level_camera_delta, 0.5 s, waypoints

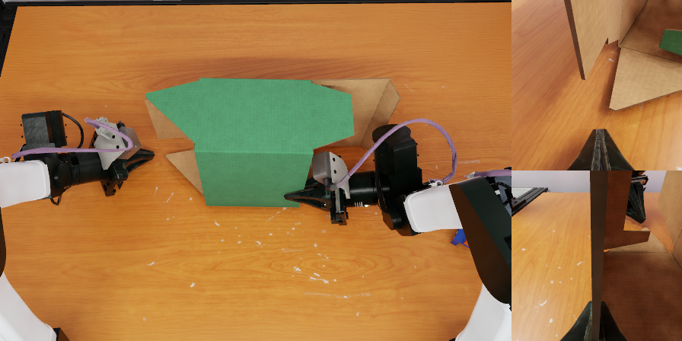R 46 786 294, -98 22 1, 1 2 100, 3. L -215 825 385, 78 49 39, 43 4 -90, 0. Camera 850, -2 92 40, 100 2 0

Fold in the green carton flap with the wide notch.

R500500501500500500497 L503512496496500499500
